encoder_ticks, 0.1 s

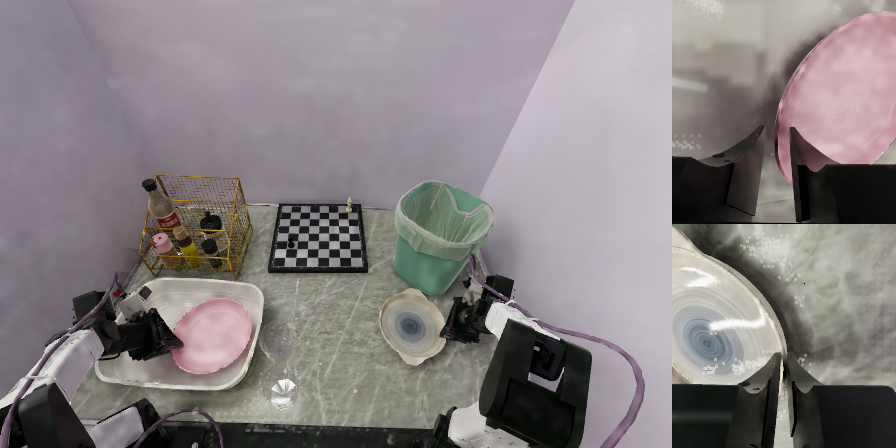R joints -26 87 41 -24 -20 -4, 269 -370 22, 45 17 -88, -23 -93 -29, 5. L joints 32 64 29 -34 28 1, 203 338 45, 52 -23 -82, 30 -85 43, 22. Camera -99 -64 803, 70 0 -71, 3 -100 2
1757,3034,2516,1776,1816,2007,5,2408,2773,2377,1663,2363,2060,22

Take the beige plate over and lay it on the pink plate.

1785,2927,2561,1683,1813,2064,0,2430,2741,2484,1517,2359,2077,22
